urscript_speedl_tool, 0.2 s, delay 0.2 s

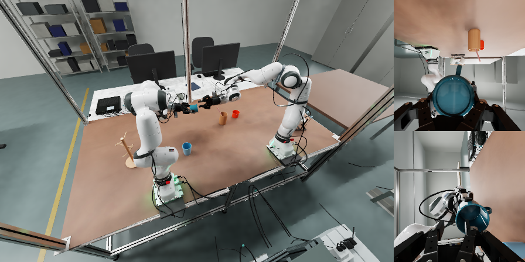R 22 742 1069, -98 12 -17, 13 99 1, 46. L -31 785 1062, 96 21 16, -17 0 99, 72. Camera 1093, 0 71 71, 100 0 0

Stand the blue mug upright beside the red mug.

speedl(in_tool([0.000, -0.001, 0.033, 0.00, 0.00, 0.00]), a=5) # right
rq_move(126) # right
speedl(in_tool([0.000, 0.000, 0.000, 0.00, 0.00, 0.00]), a=5) # left
rq_move(163) # left
